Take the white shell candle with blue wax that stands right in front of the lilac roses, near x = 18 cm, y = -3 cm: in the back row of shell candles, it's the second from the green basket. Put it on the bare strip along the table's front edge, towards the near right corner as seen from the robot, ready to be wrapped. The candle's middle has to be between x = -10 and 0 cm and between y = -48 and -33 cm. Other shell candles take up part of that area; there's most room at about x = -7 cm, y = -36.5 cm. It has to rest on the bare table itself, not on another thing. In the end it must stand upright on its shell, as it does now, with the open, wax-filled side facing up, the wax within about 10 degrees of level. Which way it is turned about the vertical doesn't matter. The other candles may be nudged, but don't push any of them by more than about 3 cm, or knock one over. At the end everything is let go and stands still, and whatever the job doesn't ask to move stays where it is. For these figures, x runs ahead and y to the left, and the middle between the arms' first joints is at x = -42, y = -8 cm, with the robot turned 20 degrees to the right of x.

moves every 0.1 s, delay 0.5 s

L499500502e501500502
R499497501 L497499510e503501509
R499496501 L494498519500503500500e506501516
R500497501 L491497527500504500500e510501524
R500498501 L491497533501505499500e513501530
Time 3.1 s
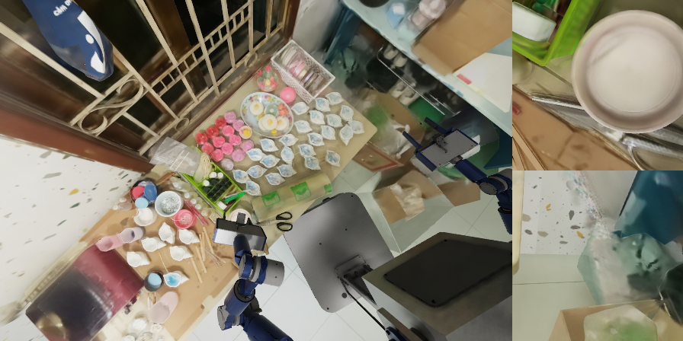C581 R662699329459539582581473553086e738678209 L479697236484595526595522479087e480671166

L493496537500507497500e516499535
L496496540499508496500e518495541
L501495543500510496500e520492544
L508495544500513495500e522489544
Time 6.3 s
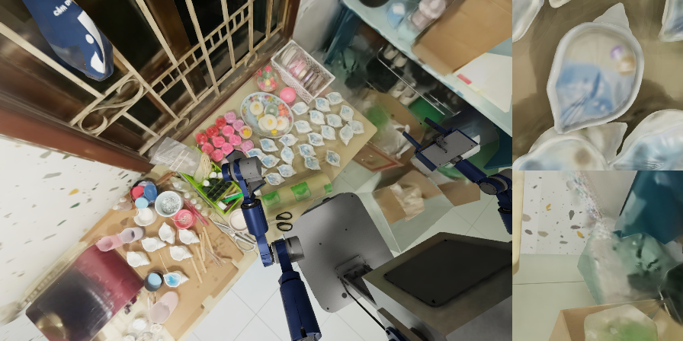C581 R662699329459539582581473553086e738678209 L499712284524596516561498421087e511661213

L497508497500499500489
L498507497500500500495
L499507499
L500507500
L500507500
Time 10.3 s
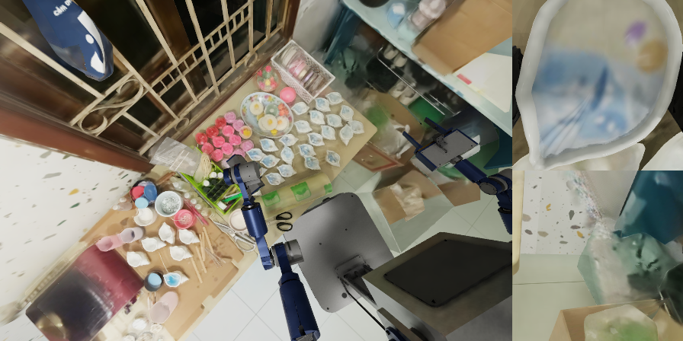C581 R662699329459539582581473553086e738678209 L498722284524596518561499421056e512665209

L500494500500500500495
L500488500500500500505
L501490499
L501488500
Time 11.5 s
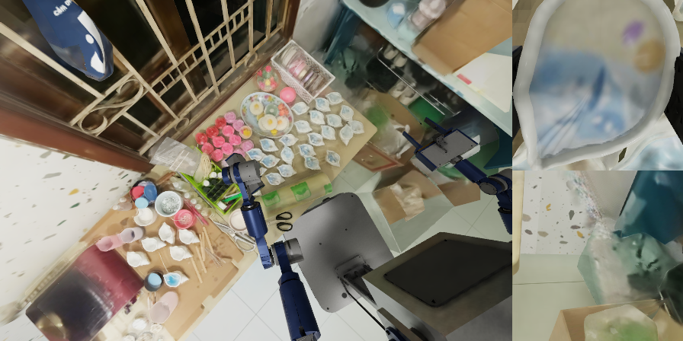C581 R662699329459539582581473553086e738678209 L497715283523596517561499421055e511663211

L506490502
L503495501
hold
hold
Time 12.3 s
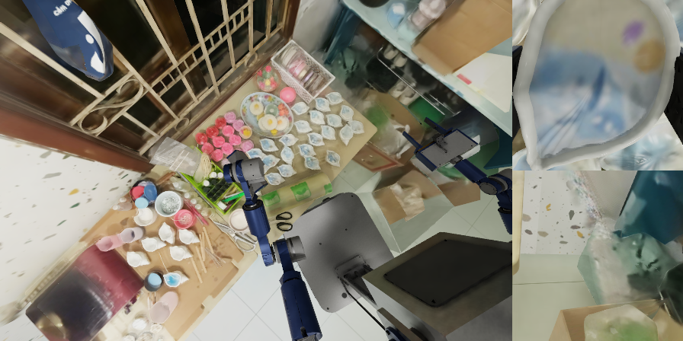C581 R662699329459539582581473553086e738678209 L500707284524596517561499421055e512661213

L564502531499501498500e519490514
L580502533499501498500e525486517
L593501532499500498500e530483518
L599499527498499499500e532480518
L601498521499499500500e534477517
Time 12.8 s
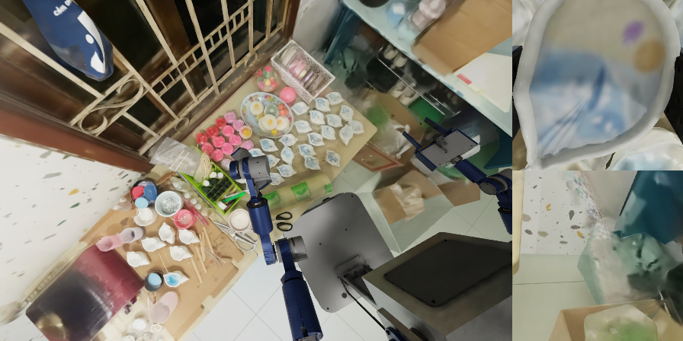C581 R662699329459539582581473553086e738678209 L506707287523596517561499421055e515660215

L597498515500498500500e536477514
L589498509501496501500e536477512
L578496505501495502500e533477509
L565496502502496502500e530478507
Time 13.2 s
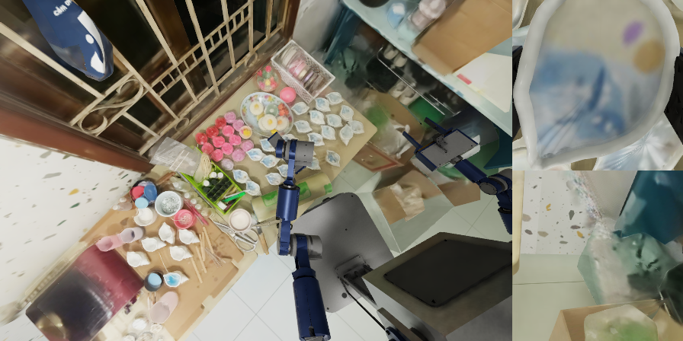C581 R662699329459539582581473553086e738678209 L546708302526596514562495422055e527654222

L550496502503496501500e524483504
L535497501502496501500e518487502
L520498501e512491501
L508499501e505497500
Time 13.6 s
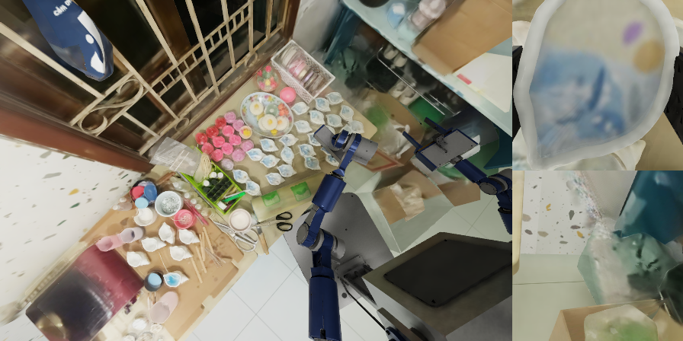C581 R662699329459539582581473553086e738678209 L580708306524596516566495425055e539645227

hold
hold
hold
hold
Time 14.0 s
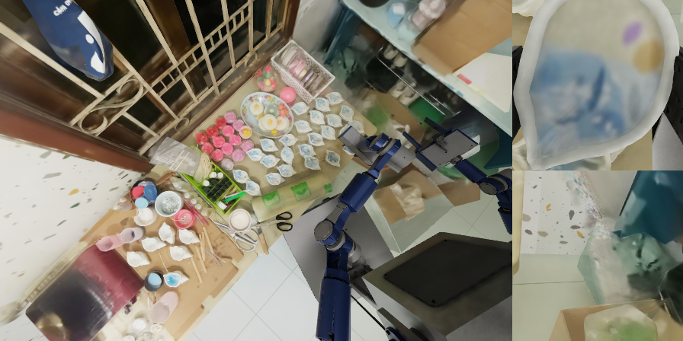C581 R662699329459539582581473553086e738678209 L600707307521596519571499429055e549638229

L500506500
L500512500
L500513500
L500512499e504510496
L500511499e505509495
L501511499
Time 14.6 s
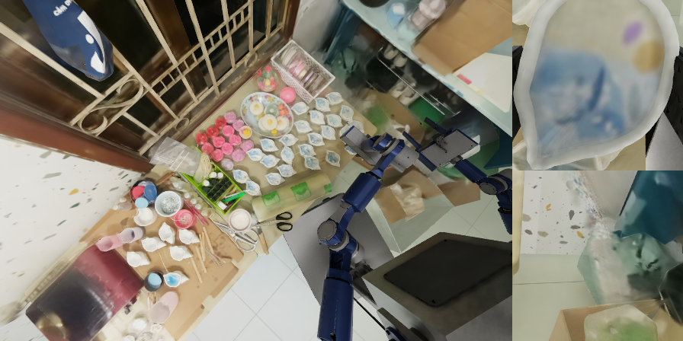C581 R662699329459539582581473553086e738678209 L600707307521596520571499430055e550638229

L500508500
L500507500
L500507500
L500507500
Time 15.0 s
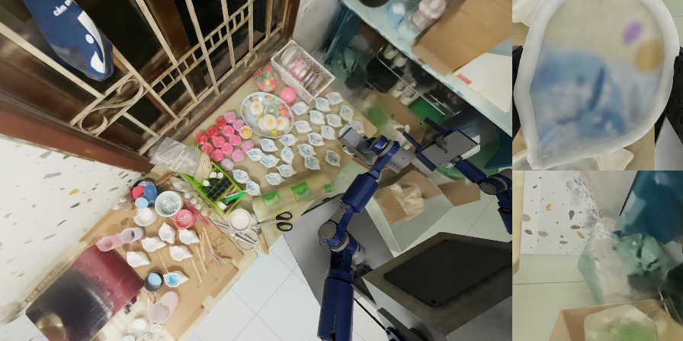C581 R662699329459539582581473553086e738678209 L600712307521596520571499430055e551639228

L500506500
L500505500e503505497
L500505500e503505497
L501505499
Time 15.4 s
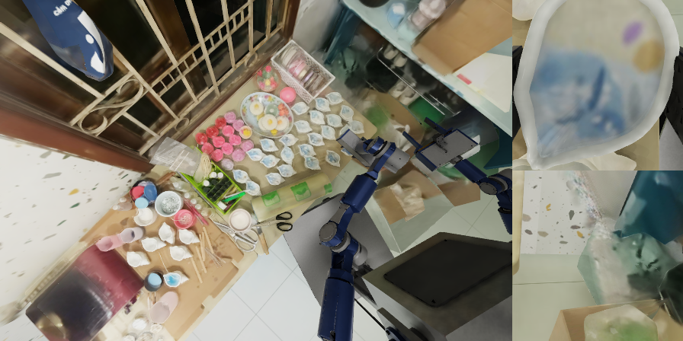C581 R662699329459539582581473553086e738678209 L600715307521596520571499430055e552640227

L501504499
L501504500
L500504500
L500503500
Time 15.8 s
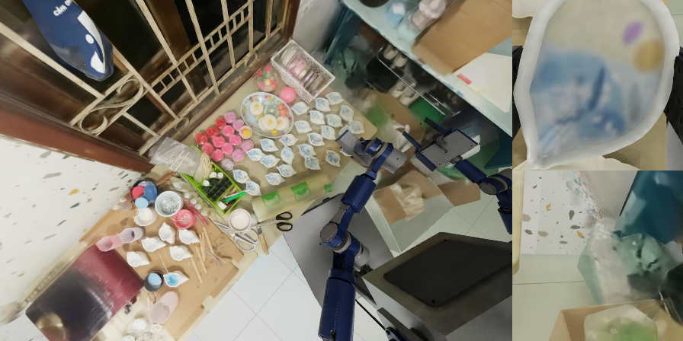C581 R662699329459539582581473553086e738678209 L599718307521596520571499430055e553641227

L500503500
L500502500
L500502500
L500502500
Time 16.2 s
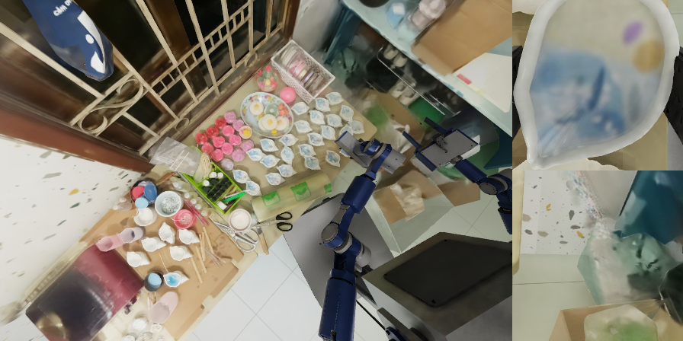C581 R662699329459539582581473553086e738678209 L600720307521596519571499430055e554641227

L500503499
L500503500
L500502500
L500502500
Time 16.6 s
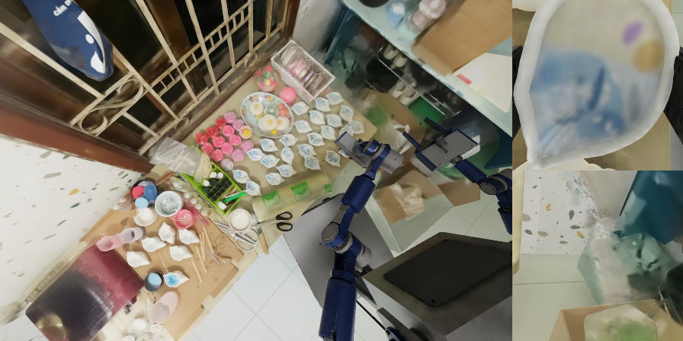C581 R662699329459539582581473553086e738678209 L600721307521596520571499430055e554641227

L501502500
L500503500
L500502499e499504499
Le499505499
